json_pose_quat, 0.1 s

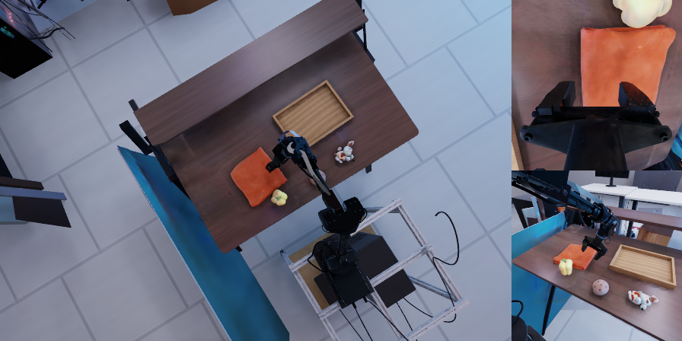R 350 39 41, -10 41 -91, -19 89 42, 49. Camera 239 168 1171, 11 -5 -99, -45 -90 0
{"arm": {"position": [0.350, 0.039, 0.041], "rotation": [0.029, 0.103, -0.971, -0.215], "gripper": 0.049}}

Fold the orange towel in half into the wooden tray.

{"arm": {"position": [0.351, 0.040, 0.035], "rotation": [0.024, 0.100, -0.971, -0.214]}}
